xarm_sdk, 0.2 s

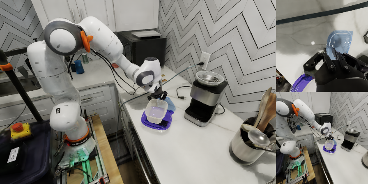R 533 -28 16, 19 -5 -98, 94 -27 20, 31. Camera 107 -560 593, 36 73 -58, 89 -46 -2
arm.set_servo_cartesian([532.8, -27.8, 16.2, 168.3, -0.2, 73.8])
arm.set_gripper_position(305)

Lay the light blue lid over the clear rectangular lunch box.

arm.set_servo_cartesian([530.3, -26.5, 14.0, 168.8, -0.2, 73.8])
arm.set_gripper_position(275)
